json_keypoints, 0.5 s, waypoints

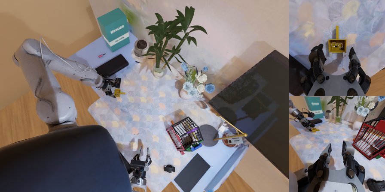R 237 3 173, 55 83 -9, 83 -55 5, 34. L 203 463 31, 44 -23 -87, -48 -88 -1, 76. Camera 230 -11 1020, 15 33 -93, 91 -41 0
{"right": {"points": [170.8, -96.2, 184.5, 214.8, 17.9, 171.7, 259.7, -11.9, 174.5]}, "left": {"points": [150.4, 490.3, 135.1, 179.8, 420.4, 30.4, 225.8, 504.9, 31.1]}}

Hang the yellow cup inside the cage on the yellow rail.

{"right": {"points": [170.6, -96.1, 184.3, 214.7, 18.0, 171.7, 259.6, -11.8, 174.4]}, "left": {"points": [156.6, 484.7, 119.1, 186.7, 415.3, 14.4, 231.8, 499.7, 15.1]}}
